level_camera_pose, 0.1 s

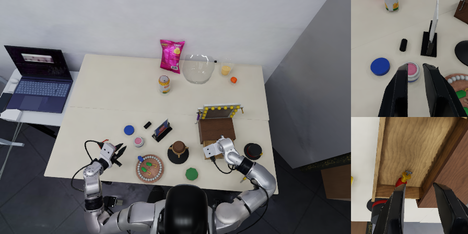R 234 890 238, 13 96 23, -36 -17 92, 31. L -227 827 218, 53 42 74, 81 0 -58, 16. Camera 1001, 1 92 40, 100 -1 0
R558723309513596523464483592031 L443707304553542574581500442016

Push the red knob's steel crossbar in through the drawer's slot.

R563725309513598514482488598031 L443707304553542574581500442017
